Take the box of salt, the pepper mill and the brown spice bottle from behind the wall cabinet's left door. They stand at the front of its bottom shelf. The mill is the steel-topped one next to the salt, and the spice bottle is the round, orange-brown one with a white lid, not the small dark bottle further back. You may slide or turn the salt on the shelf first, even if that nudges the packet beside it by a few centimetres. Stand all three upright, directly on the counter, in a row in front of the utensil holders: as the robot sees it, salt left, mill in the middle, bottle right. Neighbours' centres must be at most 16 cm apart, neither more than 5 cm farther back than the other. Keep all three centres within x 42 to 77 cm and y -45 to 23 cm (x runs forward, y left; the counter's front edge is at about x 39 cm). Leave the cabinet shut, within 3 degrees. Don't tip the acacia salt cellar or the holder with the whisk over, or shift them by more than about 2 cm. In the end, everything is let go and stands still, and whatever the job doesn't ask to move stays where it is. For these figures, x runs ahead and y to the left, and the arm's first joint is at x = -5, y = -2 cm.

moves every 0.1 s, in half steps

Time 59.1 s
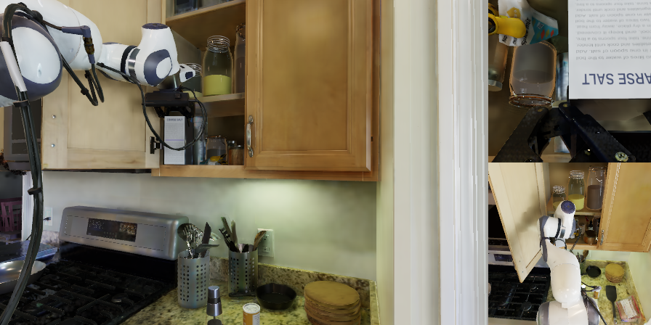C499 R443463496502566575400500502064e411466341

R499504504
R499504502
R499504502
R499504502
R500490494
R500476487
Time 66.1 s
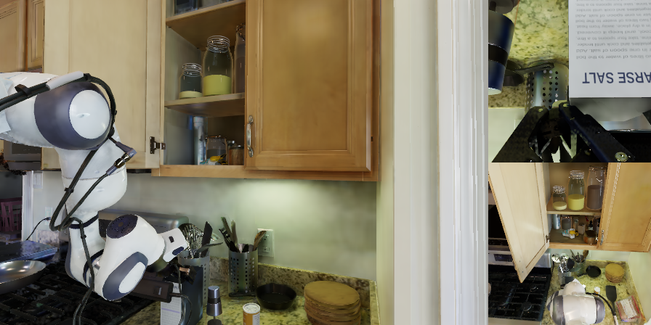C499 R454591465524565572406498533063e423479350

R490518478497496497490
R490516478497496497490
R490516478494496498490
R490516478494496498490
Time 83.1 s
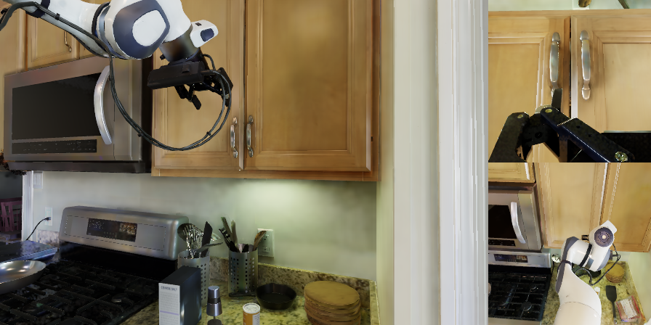C499 R482460434533558575408500540087e393449292

hold
hold
hold
hold
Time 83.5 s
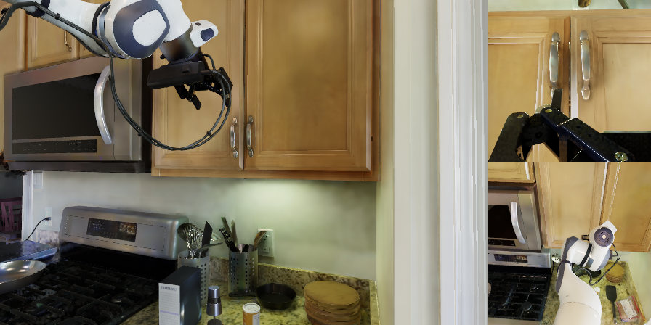C499 R482460434533558575408500540087e393449292

hold
hold
hold
hold
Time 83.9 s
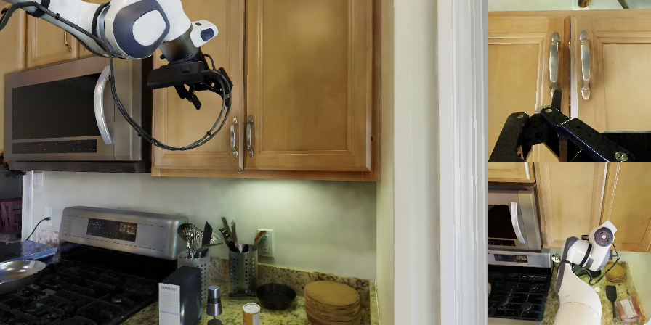C499 R482460434533558575408500540087e393449292

hold
hold
hold
hold
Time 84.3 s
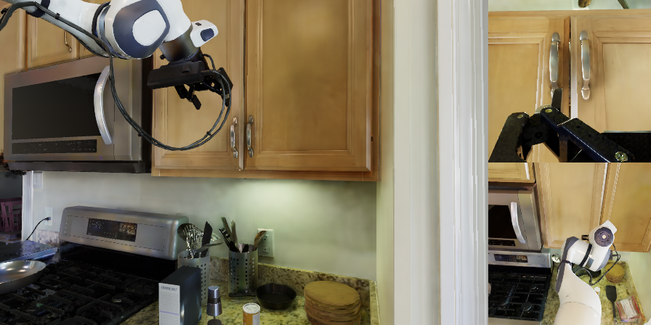C499 R482460434533558575408500540087e393449292

done
